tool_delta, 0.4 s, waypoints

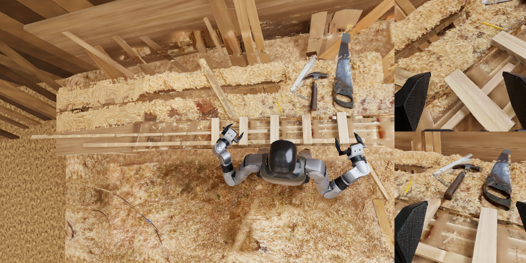R 296 1480 125, -28 27 92, 96 6 27, 82. L -231 1498 188, 50 55 67, 75 12 -65, 70. Camera 1690, -29 95 12, 95 30 0

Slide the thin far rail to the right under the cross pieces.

L488515522490471519490
